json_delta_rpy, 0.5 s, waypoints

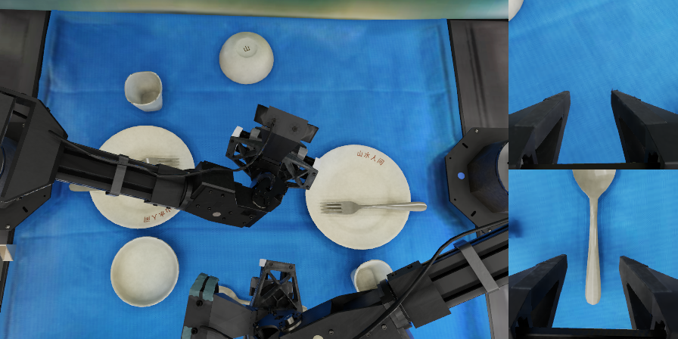R -225 -15 92, 2 18 -98, 99 -14 -1, 37. L 73 -56 74, 73 -29 -62, -37 -93 -1, 29. Camera -137 6 678, 24 -2 -97, 1 -100 2

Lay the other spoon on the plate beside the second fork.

{"right": {"position": {"x": -0.8, "y": -0.1, "z": -0.5}, "rotation": {"roll": -0.1, "pitch": -0.1, "yaw": 0.0}, "grip": 0.58}, "left": {"position": {"x": 37.4, "y": 46.2, "z": -3.6}, "rotation": {"roll": -1.4, "pitch": -2.9, "yaw": 16.2}, "grip": 0.45}}
